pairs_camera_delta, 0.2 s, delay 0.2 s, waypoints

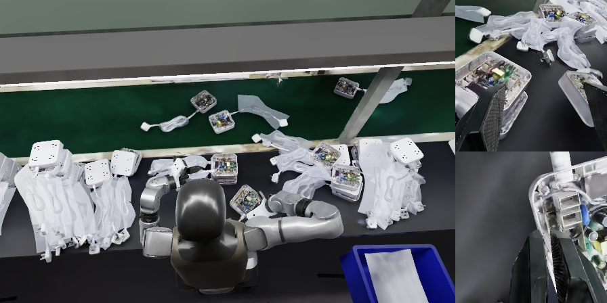R 106 224 1017, -40 36 84, -56 -82 9, 5. L -85 78 979, 89 -23 39, 45 61 -66, 56. Camera 1075, -1 -50 -87

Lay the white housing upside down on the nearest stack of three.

R: position x=+6 y=-34 z=+0 rotation rx=+19.8 ry=-2.3 rz=+10.6 grip=-5 | L: position x=+33 y=+9 z=-13 rotation rx=-9.6 ry=+4.2 rz=-1.3 grip=-1
